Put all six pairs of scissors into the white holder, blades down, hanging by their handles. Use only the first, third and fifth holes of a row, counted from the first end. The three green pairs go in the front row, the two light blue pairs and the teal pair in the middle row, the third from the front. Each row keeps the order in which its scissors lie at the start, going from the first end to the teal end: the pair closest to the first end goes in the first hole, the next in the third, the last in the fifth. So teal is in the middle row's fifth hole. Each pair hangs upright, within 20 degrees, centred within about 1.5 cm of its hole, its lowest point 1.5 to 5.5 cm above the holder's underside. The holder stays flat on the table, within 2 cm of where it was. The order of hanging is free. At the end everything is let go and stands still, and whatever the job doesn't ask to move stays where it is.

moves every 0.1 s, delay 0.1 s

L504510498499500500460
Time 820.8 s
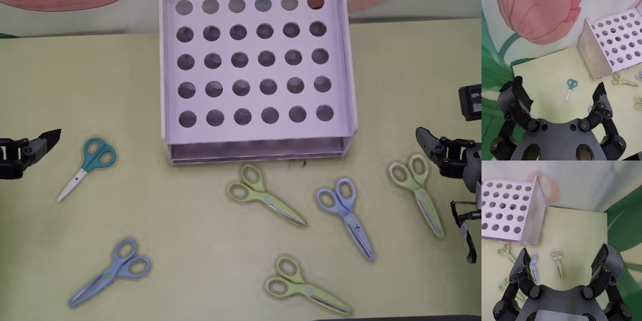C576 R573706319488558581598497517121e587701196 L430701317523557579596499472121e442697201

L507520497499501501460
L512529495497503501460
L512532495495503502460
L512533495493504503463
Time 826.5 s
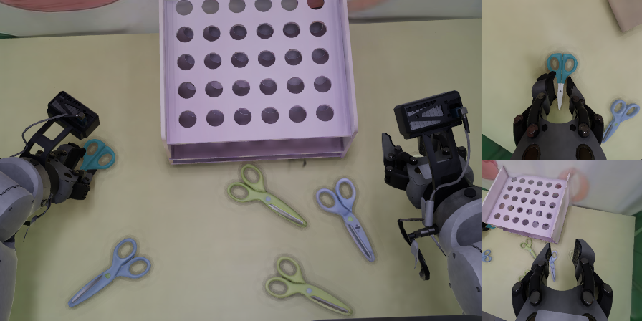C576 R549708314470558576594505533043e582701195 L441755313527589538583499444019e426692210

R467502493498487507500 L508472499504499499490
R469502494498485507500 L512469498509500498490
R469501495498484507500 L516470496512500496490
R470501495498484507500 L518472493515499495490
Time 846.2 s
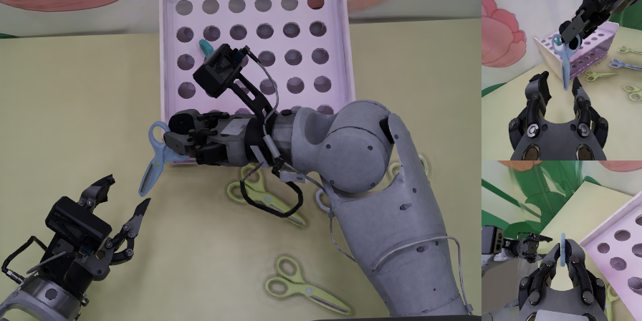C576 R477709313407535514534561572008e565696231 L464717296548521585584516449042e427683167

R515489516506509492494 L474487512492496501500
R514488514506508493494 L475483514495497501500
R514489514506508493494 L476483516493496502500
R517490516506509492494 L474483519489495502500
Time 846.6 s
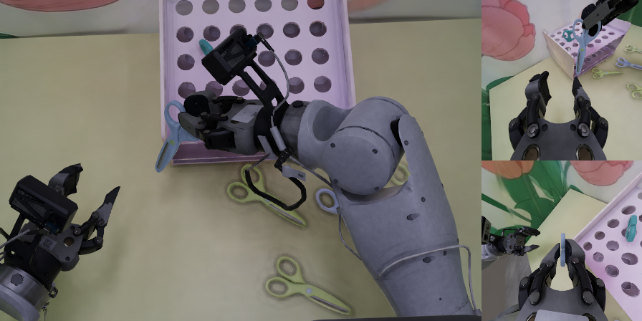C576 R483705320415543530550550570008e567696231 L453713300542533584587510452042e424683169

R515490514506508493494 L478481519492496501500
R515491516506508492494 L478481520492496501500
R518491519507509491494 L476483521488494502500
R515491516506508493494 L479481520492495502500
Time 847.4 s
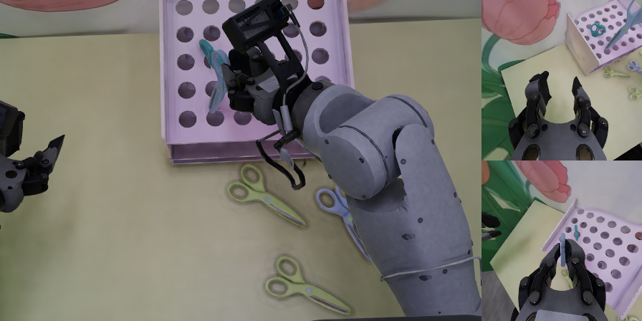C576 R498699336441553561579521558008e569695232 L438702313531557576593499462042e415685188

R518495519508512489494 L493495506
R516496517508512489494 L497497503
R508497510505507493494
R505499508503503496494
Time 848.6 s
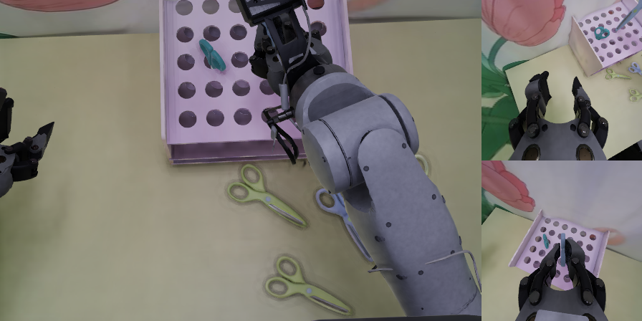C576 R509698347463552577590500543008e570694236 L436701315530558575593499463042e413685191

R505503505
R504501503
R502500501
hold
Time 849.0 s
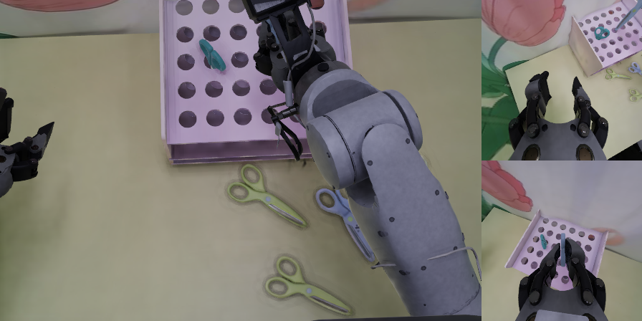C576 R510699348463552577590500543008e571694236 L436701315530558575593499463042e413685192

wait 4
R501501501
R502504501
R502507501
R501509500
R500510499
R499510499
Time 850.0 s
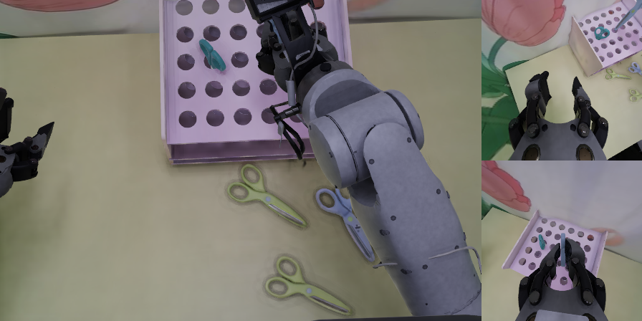C576 R511700349463552577590499543008e571694236 L436701315530558575593499463042e413685192

R499510499
R499511499
R499509499
R500506499
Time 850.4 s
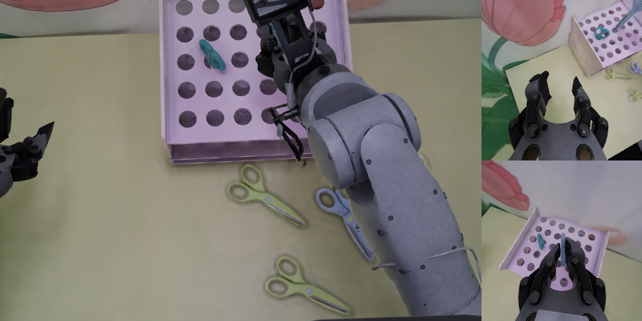C576 R511703349463552577590500543008e571694235 L436701315530558575593499463042e413685192

R500504499
R500503499
R499503499
R499503499
R499502499
hold
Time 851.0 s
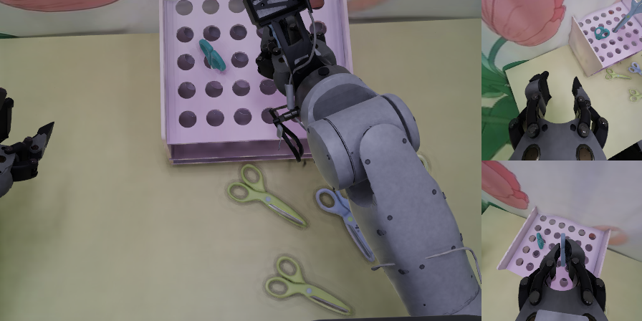C576 R511704349464552577590500543008e571694235 L436701315530558575593499463042e413685192

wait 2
R499508501499500500494
R498516502498501499494
R497523503496500498494
R496522504495500498494
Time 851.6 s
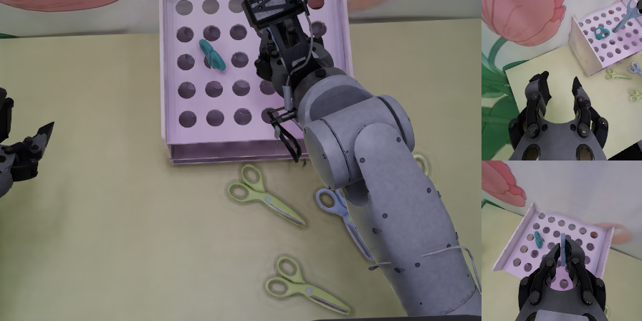C576 R510710349465555576590499543008e570694235 L436701315530558575593499463042e413685192

R498516504496500499494
R498512503
R499511502499500500494
R499510502498500499494
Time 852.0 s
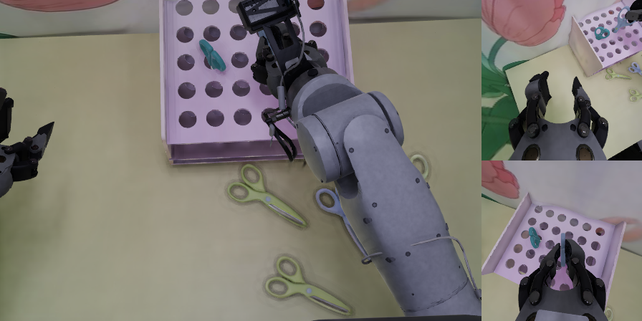C576 R510717350466558574591500542008e569694236 L436701315530558575593499463042e413685192

R498507501
R498503502
R499503501
R499504501
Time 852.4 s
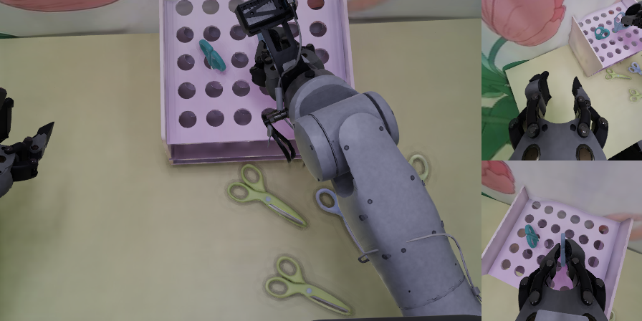C576 R510720351466560573591500542008e569693236 L436701315530558575593499463042e413685192

R499506501
R500507500
R499504499
hold
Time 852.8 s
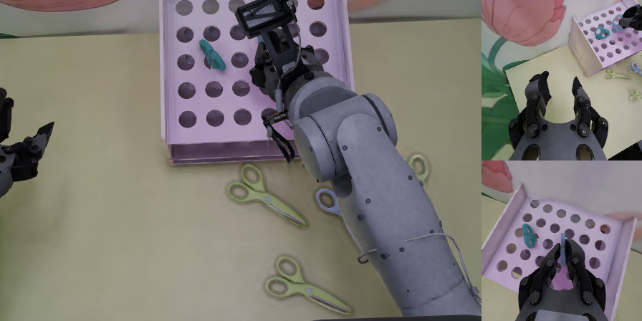C576 R510722351466560573590500543008e569694236 L436701315530558575593499463042e413685192

hold
hold
R500499500500500500533
R500499500500500500533
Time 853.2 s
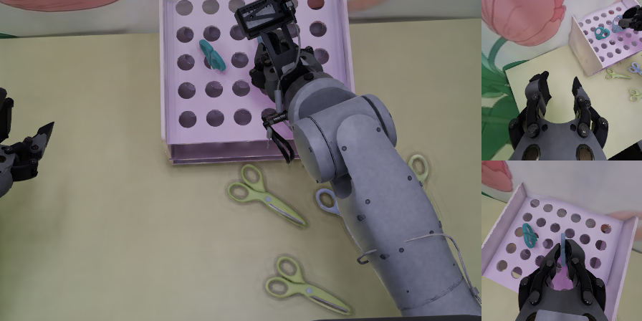C576 R509722351466560573590500543015e569694236 L436701315530558575593499463042e413685192

R500500500500500500525
R500499500500500500507
hold
hold
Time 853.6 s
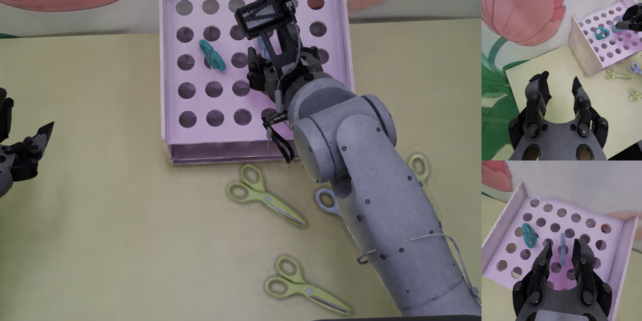C576 R509722351466560573590500543040e569694236 L436701315530558575593499463042e413685192

hold
R502490496
R505480492
R512468486
R517462481
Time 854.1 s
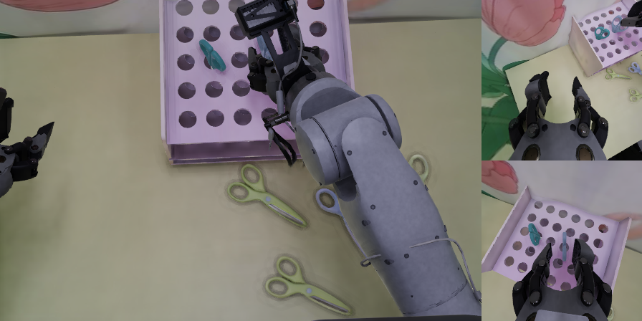C576 R511715347466560572590500543040e571694235 L436701315530558575593499463042e413685192

R521459478
R524461476
R528465475
R529467474
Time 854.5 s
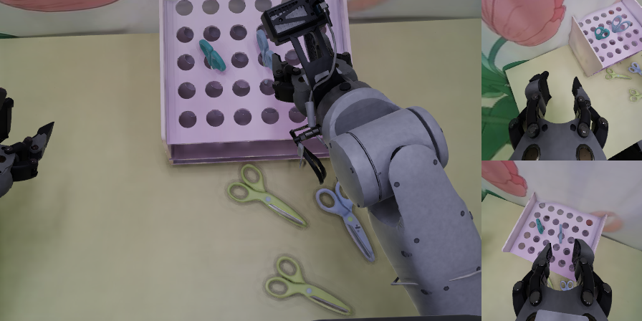C576 R520699337466560572590500543040e577696231 L436701315530558575593499463042e413685192

R530470474
R530472475
R526479480
R521484485
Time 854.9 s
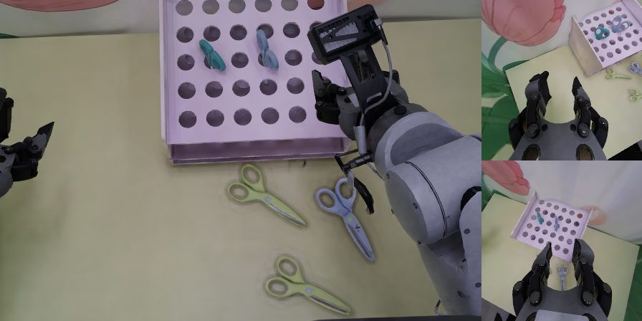C576 R529689328466560572590500543040e583697228 L436701315530558575593499463042e413685192

R515490489e520497499
R511493492e521496501
R508496496
R503498499
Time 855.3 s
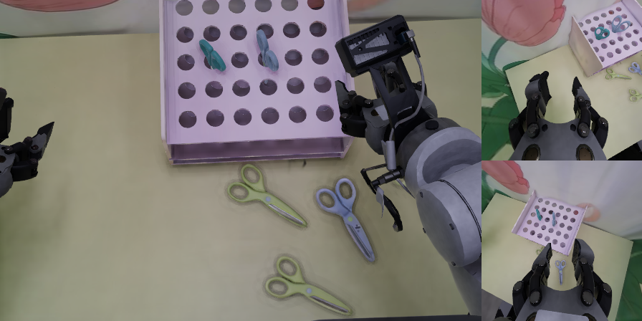C576 R535685323466560573590500543040e589697226 L436701315530558575593499463042e413685192

hold
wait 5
R508514501498501499500e501502494
R529552501492503496500e502507476
R555601491484505492500e504511454
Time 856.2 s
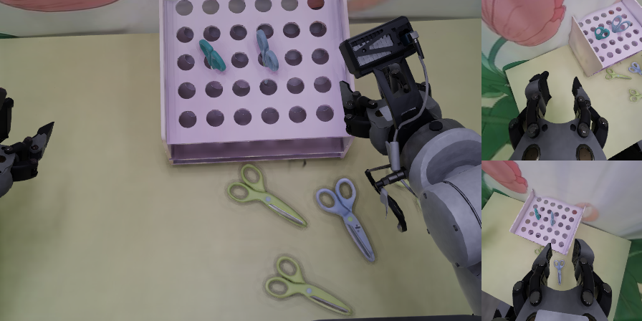C576 R539691324468562571591499542040e590697222 L436701315530558575593499463042e413685192

R574636470477505490500e506510438
R548591472484503494500e504505458
R548587458484503495500e504502458
R552591447484501495500e504499454
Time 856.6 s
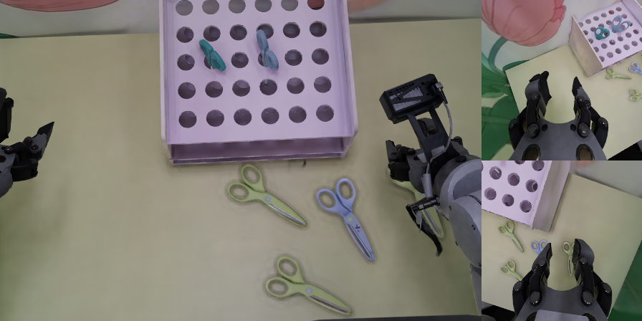C576 R560730315477579557592498539040e592700205 L436701315530558575593499463042e413685192

R547583445483503495500e503498461
R521537471492502498500e501498482
R505509492
R501502499
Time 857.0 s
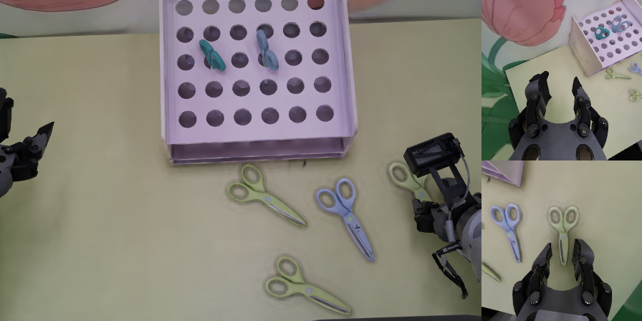C576 R572751302482587546593500537040e593700195 L436701315530558575593499463042e413685192

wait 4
R501503499
R501506499
R501507499
R500507499
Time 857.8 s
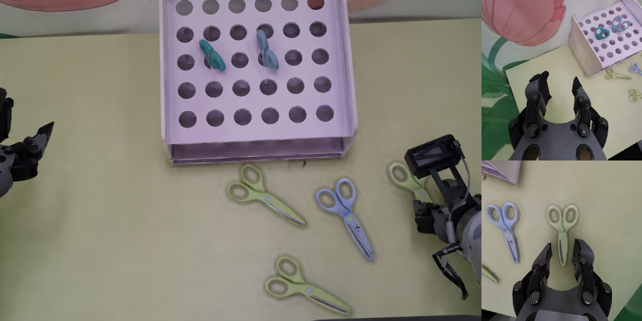C576 R573753301482587546593500537040e593700195 L436701315530558575593499463042e413685192

R500507499
R499506499
R499506499
R498506499
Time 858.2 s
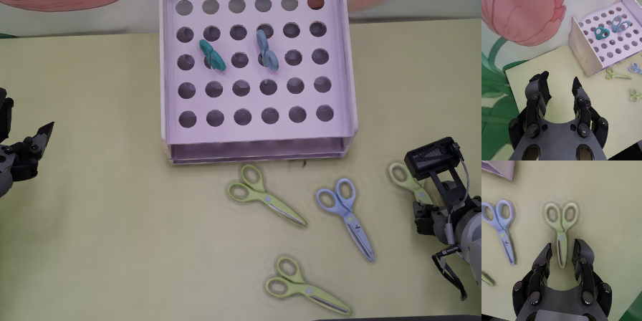C576 R573755301482587546593500537040e593699194 L436701315530558575593499463042e413685192

R498506499
R498505499
R499504500
R499504500
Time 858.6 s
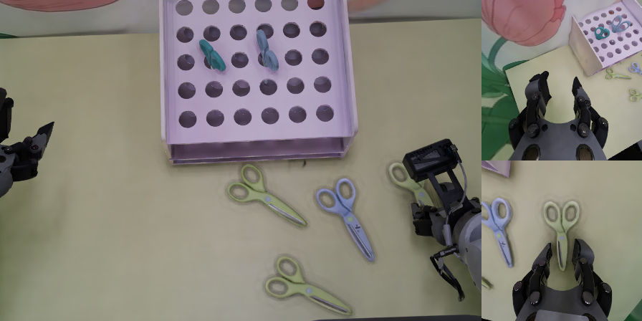C576 R573757301482587546593500537040e593700194 L436701315530558575593499463042e413685192

R500500500
R500500500
R500499500
hold
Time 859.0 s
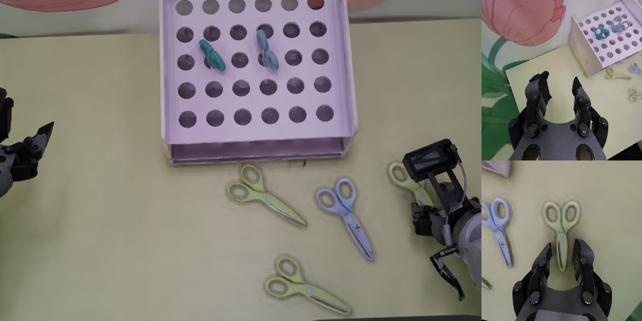C576 R573757301482587545593500537040e593700194 L436701315530558575593499463042e414685191

hold
R499499500500500500460 L511502497
R498499500500500500460 L522504493499501499500
R498499500500500500474 L533507490499503498500
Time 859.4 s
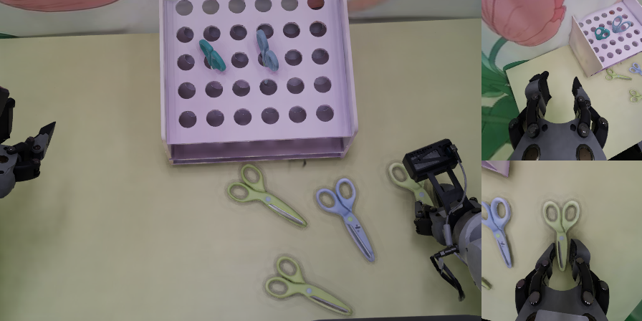C576 R573757301482587545593500537022e593700195 L438701314530558576593499463042e414686191

R498499500500499500484 L535507490499503497500
R499499500500500500484 L537507489498504496500
R499499501500500500484 L536507489497505495500
R498493501 L536507490497506494500
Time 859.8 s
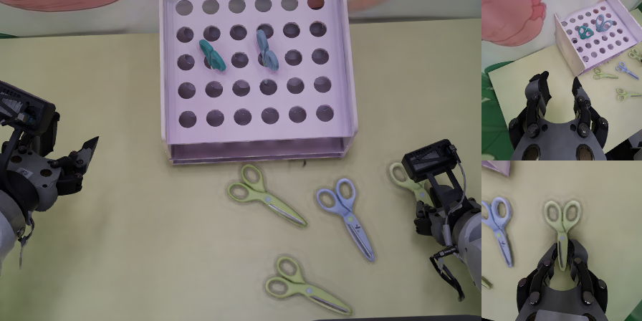C576 R573757301482588545593500537018e593700195 L453704310537559572591494458042e418688190

R497487501 L537506490497506494500
R491477502503499501490 L537505490496507493500
R486471502505498502490 L537504491496509491500
R479470500509497504490 L535505492496509491500
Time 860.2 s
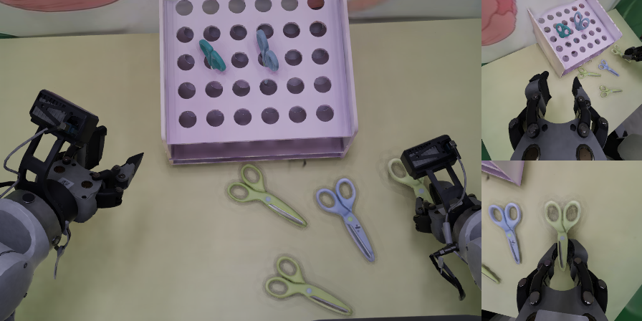C576 R570749302481586547592499539018e592699193 L468706306550558564585482450042e421689191

R476472499513496506490 L534506492496509491500
R484485497508497504490 L522503495497506494500
R484487496508496504490 L522503496497505494500
R476479499514495506490 L530503494496508492500
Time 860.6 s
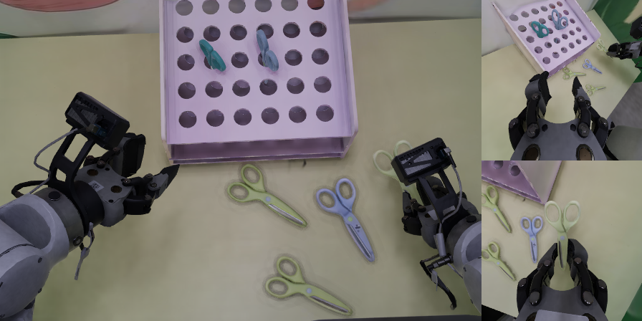C576 R562740302472576559590499544018e592698187 L478708304562555556577471443042e423691194

R483487497509496504490 L523503495497506494500
R482490495509496504490 L522503496497506495500e511505507
R476483499515495506490 L531504494496508492500
R472484496516493507490 L537503494496509490500
